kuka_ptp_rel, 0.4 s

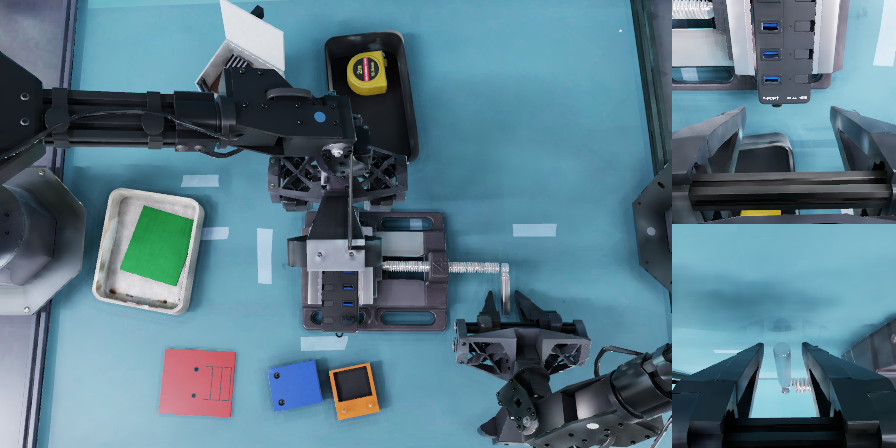R joints 39 24 28 -33 73 -30, -88 -194 26, 69 -2 -72, 1 100 -2, 27. L joints 6 22 -2 -5 70 98, 32 22 99, -8 1 -100, 1 100 1, 63. Camera -152 4 806, 22 3 -98, 0 -100 -3

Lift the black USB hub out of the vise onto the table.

R: PTP_REL {A1 0.51, A2 -0.90, A3 -0.55, A4 0.43, A5 1.25, A6 -0.58}
R: GRIP(27.7)
L: GRIP(64.0)
